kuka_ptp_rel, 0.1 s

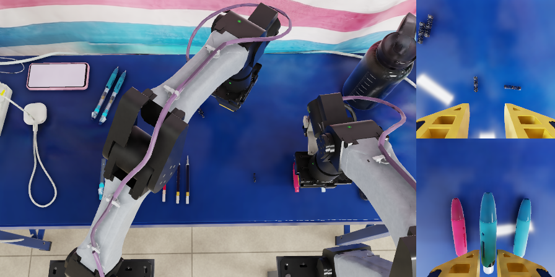R joints 8 78 41 -53 0 7, 195 -203 33, 0 0 -100, 0 -100 0, 10. L joints -36 134 118 -71 0 -96, 377 -48 53, 4 -3 -100, 86 -51 5, 24. Camera 1 25 847, 33 -2 -94, -2 -100 1

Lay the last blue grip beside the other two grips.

R: GRIP(0.0)
L: PTP_REL {A1 0.06, A2 0.04, A3 -0.04, A4 -0.05, A5 0.09, A6 0.01}
L: GRIP(24.8)
